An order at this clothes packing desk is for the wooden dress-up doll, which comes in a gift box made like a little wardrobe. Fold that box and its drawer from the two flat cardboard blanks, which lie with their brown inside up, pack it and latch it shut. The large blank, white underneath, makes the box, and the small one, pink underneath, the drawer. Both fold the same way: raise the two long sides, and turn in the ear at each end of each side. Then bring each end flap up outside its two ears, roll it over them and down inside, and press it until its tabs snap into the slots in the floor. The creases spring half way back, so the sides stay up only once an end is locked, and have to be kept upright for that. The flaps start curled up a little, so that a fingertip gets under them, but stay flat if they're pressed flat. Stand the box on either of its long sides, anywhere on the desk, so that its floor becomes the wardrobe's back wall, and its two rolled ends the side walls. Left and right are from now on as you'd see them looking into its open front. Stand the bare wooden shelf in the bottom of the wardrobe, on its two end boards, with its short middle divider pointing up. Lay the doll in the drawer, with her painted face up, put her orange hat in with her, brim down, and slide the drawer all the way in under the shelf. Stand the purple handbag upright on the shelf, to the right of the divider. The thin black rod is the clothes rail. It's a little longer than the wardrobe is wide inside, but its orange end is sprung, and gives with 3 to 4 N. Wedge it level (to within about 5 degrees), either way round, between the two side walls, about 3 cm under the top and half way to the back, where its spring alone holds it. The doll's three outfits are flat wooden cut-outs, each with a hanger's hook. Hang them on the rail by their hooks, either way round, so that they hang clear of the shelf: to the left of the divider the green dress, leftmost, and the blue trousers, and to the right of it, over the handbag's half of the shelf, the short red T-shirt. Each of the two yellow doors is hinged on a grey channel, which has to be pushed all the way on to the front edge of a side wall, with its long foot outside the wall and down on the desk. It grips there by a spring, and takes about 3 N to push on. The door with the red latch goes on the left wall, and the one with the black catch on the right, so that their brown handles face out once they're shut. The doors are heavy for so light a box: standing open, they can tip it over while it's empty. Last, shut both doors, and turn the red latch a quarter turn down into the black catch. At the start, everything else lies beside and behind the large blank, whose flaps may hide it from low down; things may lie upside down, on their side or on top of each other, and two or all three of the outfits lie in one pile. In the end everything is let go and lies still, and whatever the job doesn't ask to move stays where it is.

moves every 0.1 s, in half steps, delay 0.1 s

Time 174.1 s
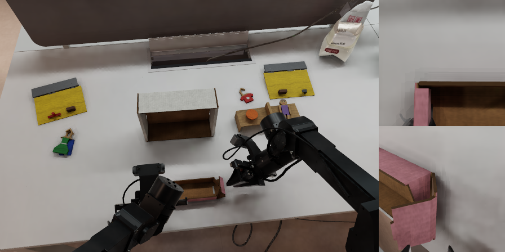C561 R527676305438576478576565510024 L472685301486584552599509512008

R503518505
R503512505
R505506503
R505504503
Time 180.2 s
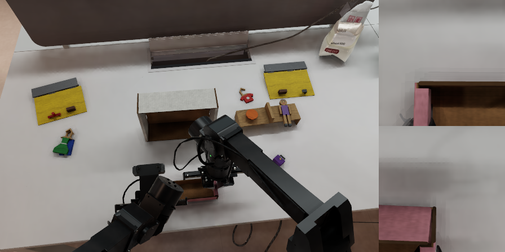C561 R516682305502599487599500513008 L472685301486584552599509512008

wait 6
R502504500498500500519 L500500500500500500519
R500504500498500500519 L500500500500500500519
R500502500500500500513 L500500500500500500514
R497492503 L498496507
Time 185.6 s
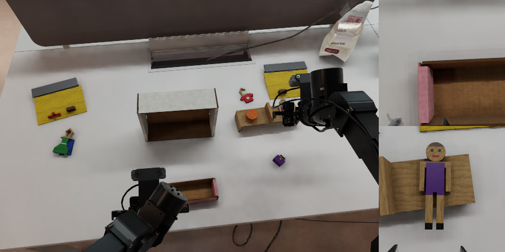C561 R572660349501587548600498501041 L474676295486585551599510511026

R501500504
hold
hold
hold
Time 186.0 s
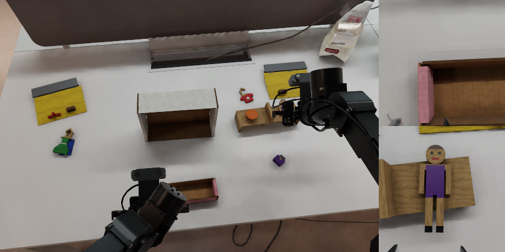C561 R572660349501587549600498501041 L474676295486585551599510511026

hold
R502522508500498500495
R502544518500498500495
R501556520498498500494
R500550516
R499536513
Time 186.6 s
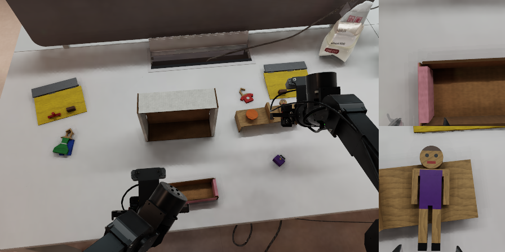C561 R573668352502587549600497501035 L474676295486585551599510511026

R497526511500496502500
R496524509
R496520507
R495512505
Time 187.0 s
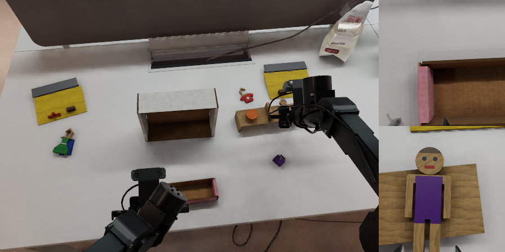C561 R573672354501587549600497502034 L474676295486585551599510511026

R495508505
R496510507
R496512507
R498514507
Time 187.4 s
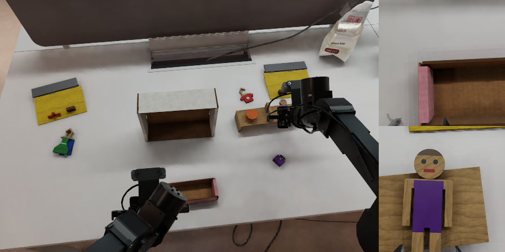C561 R573675356501587549600497502034 L474676295486585551599510511026

R497508505
R497502503
R496502501
R496502499
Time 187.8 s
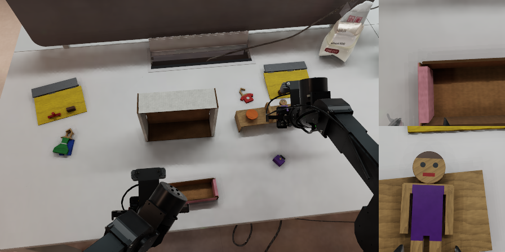C561 R573676357501587549600497503034 L474676295486585551599510511026

R496502499
R498502499500500502466
R498502499500500500466
R500502498498500500481
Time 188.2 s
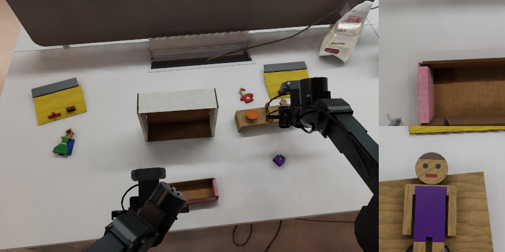C561 R573676357501587549600498503019 L474676295486585551599510511026

R500502498498500500482
R500502498498500500482
R500502498498500500482
hold
hold
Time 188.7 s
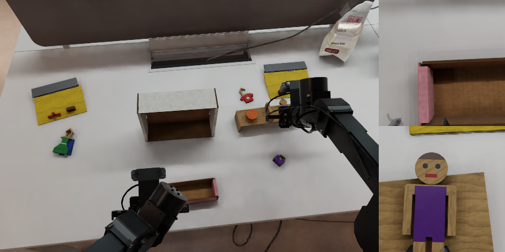C561 R572676357501587549600498503019 L474676295486585551599510511026

hold
hold
R500486498 L474490488
R500470498 L449478478
R500460500 L437474472
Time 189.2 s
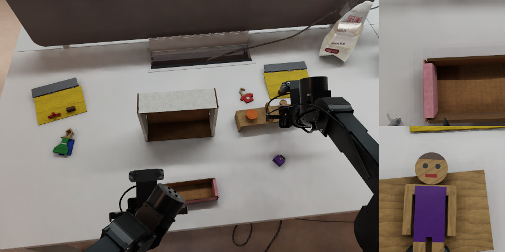C561 R572676356500588548600498503019 L473675294486585552599509511026

R500452502 L435478471
R500448502 L437480468
R500446502 L438480468
R483450480504488499490 L466492478
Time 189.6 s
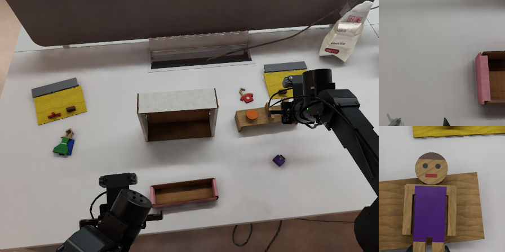C561 R572670356500589546600498503019 L458668289486584553599509513026

R467454457501476498490 L491502490
R460462456501472498490 L503508495
R456464455501470498490 L501508498
R455468451500468498490 L501508498
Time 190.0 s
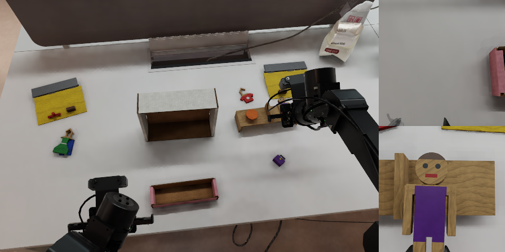C561 R567663349495589545599498515019 L455666287486584552599509512026

R461470458500472498490 L501508498
R457472459501468498490 L501506498
R451476452500464498490 L502504500
R458478463502472500490
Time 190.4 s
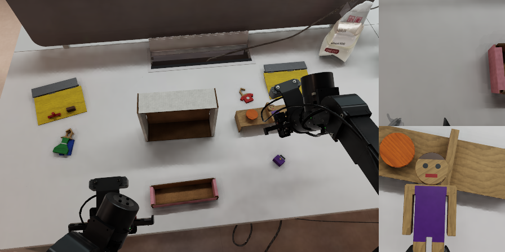C561 R560659340488590542594497534019 L455667287487585552599509511026

R453480462502470500490
R450482457501466498490
R456484465502472500490
R453484466502470500490
